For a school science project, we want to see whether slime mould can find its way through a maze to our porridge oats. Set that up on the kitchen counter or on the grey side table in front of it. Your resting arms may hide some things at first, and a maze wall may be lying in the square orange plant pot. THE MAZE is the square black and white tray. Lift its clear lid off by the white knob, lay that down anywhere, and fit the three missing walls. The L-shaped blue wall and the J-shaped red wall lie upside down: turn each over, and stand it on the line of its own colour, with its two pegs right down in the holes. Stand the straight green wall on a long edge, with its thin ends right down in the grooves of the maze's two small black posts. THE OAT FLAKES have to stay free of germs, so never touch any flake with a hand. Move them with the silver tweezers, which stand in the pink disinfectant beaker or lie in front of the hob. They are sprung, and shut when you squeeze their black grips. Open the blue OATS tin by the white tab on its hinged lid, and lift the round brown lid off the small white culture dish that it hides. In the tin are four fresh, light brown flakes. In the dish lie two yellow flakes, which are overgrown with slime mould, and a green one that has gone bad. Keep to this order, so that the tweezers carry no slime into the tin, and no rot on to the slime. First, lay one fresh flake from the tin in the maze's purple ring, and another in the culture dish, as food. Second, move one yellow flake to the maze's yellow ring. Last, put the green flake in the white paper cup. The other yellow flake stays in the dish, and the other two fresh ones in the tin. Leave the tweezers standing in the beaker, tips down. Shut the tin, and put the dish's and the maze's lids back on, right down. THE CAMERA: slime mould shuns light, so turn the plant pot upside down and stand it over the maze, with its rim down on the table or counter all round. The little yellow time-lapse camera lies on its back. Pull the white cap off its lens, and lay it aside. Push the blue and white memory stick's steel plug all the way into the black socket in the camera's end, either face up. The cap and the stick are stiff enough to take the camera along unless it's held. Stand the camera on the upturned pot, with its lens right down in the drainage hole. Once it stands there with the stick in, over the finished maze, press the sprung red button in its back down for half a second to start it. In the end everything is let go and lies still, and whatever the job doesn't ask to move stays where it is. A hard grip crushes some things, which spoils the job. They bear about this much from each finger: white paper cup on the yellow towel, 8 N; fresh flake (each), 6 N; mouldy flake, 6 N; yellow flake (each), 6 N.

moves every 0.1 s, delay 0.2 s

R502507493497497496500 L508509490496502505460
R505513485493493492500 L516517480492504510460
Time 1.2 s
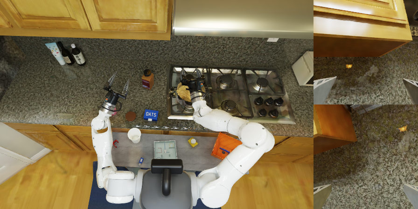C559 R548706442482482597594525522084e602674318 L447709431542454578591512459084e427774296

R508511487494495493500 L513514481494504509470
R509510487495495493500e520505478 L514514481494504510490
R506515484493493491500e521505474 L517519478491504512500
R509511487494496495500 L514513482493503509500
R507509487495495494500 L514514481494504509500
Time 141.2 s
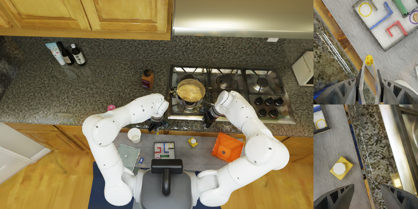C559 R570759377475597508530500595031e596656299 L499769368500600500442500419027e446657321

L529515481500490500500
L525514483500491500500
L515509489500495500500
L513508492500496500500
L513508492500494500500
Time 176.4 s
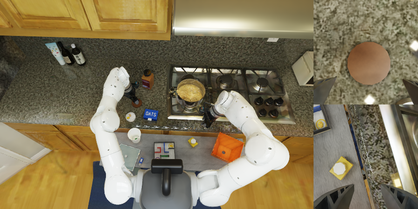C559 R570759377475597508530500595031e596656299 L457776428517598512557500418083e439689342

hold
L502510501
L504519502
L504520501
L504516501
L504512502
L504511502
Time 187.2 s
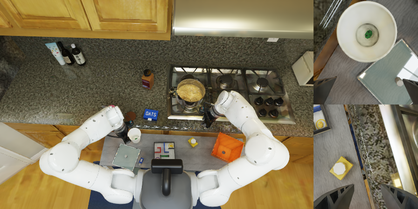C559 R570759377475597508530500595031e596656299 L447778354506600504549500413083e413660292

L498505478e514486488
L499505482499501502500e519483493
L495506484499500503500
L499507483499501501500
L499505487499501501500
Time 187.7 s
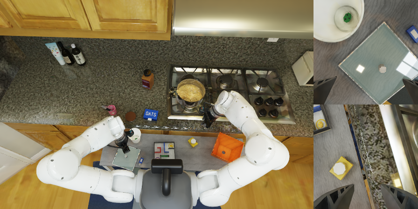C559 R570759377475597508530500595031e596656299 L447781343503600502547500412083e416656285

L499504490e512491498
L499503492e514490498
L497503492500500502500
L498503493
L498502493499501501500
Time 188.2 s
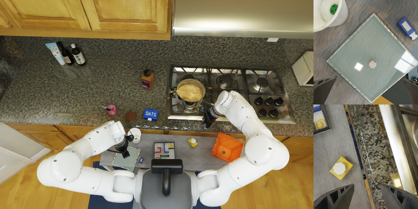C559 R570759377475597508530500595031e596656299 L447783337502600501546500411083e419654284

L498502493
L499501496
Le505496500
Le505496500
hold
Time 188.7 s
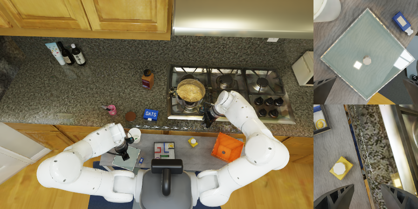C559 R570759377475597508530500595031e596656299 L446785334501600500545499411083e419654283

hold
hold
L499512500500500501460
L498525500500499501460
L501531497499499500466
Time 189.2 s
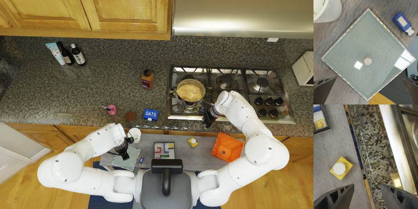C559 R570759377475597508530500595031e596656299 L446785335500600500545500411076e420654284

L501529497499499499485
L501519497499500499495
L501516498
L500516501
L501515500
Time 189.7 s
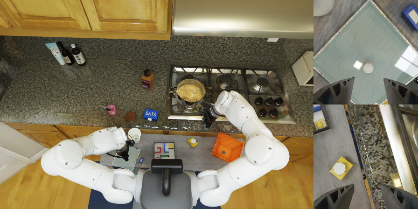C559 R570759377475597508530500595031e596656299 L445798335500600500547500412036e416658295

L501508500
L501507501
L501507502
L501508501
L501507501
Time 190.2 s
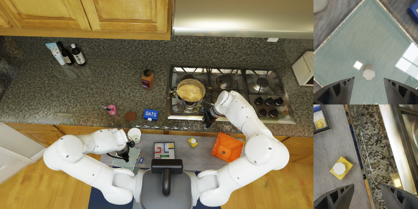C559 R570759377475597508530500595031e596656299 L445803334500600500547500412036e415661300

L501507501
L501507501
L501505501
L501503501
L501501502
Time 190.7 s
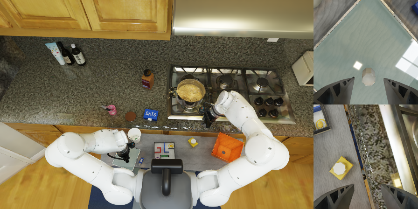C559 R570759377475597508530500595031e596656299 L445806334500600500547500412036e414663303

L501500502
L501499502
L501499502
hold
hold
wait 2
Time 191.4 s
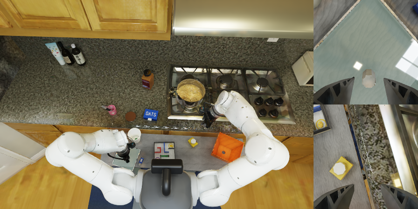C559 R570759377475597508530500595031e596656299 L445807334500600500547500411036e414664303

R500500500500500500510 L500500500500500500464
R500500500500500500510 L500500500500500500464
R500500500500500500506 L500500500500500500479
L500500500500500500486
L500500500500500500486
L500500500500500500486
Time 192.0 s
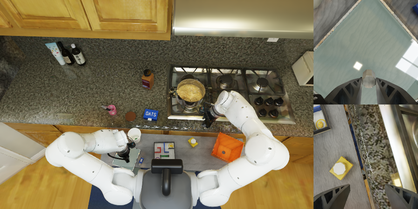C559 R570759377475597508530500595040e595656299 L445807334500600500547500411016e414664303

R514504496499502496500 L500495500
R528508492497503492500 L500489500
R532509491496503491500 L499488500
R532509490496503491500 L499488499
R535509490496504490500 L499487498
R532509490496504491500 L498488499
R530509491496503491500 L503480496500503499490
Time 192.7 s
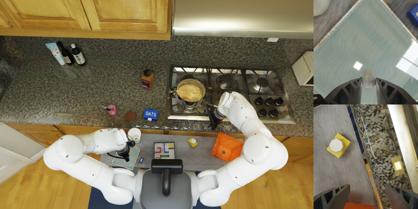C559 R583763373489599503535501594040e593655299 L446802335501600500546500411016e415661298

R532509491497503491500 L508470492501506498490
R533508491497503491500 L510465492502507497490
R520505493497502494500 L505479496501504499490
R520506493497502494500 L506480502501504499490
R527507493497503492500 L511472503501506497490
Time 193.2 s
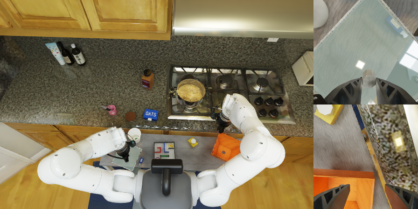C559 R598767368504600497540501592040e591654302 L449789332504600501539499408016e418655284

R533509491496503491500 L512466508502507497490
R533509491496503491500 L511468515502507498490
R533509490496504491500 L512470521502507498490
R533508490496503491500e490502512 L512471524502506497490
R521505494498502494500e492500508 L507483515502503498490
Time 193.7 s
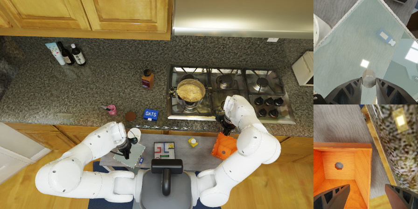C559 R611771364517598491544501590040e589655305 L455776335509600500529497404016e421652277

R508501498 L506485517501503499490
L510481521500505498490
L511477529501506498490
L507487518501503499490
L507488519501503499490
